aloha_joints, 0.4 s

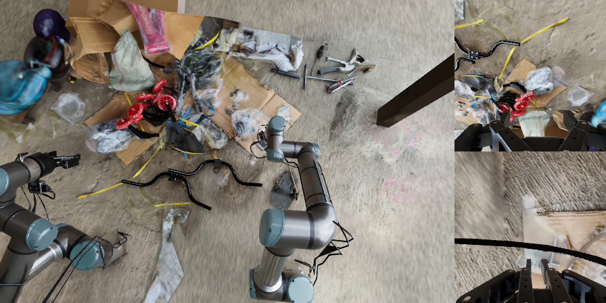R joints 94 -56 89 -123 -90 42, 652 -273 31, -1 0 -100, 62 79 -1, 20. L joints 73 -126 111 -103 -81 -16, 377 515 430, 50 1 -87, -2 100 0, 88. Camera 228 -118 1344, 26 4 -96, 14 -99 0
[1.272, -2.198, 1.933, -1.797, -1.415, -0.276, 1.00, 1.641, -0.969, 1.560, -2.151, -1.574, 0.732, 0.23]

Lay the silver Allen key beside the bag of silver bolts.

[1.272, -2.198, 1.933, -1.797, -1.415, -0.276, 1.00, 1.675, -0.968, 1.526, -2.119, -1.570, 0.892, 0.24]
